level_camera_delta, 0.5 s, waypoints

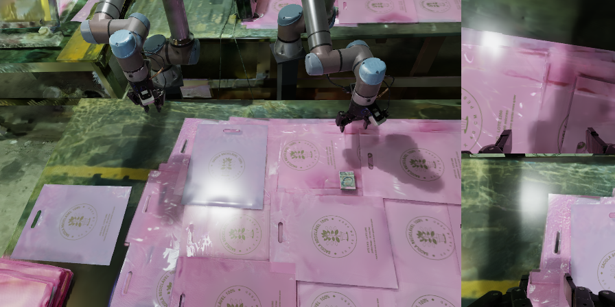R -393 885 825, 0 100 0, 99 0 -12, 43. L 366 1046 789, 0 100 -1, 100 0 7, 84. Camera 1162, -9 82 56, 99 11 0

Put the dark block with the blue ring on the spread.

R500500500500500500501 L546498712500475500501
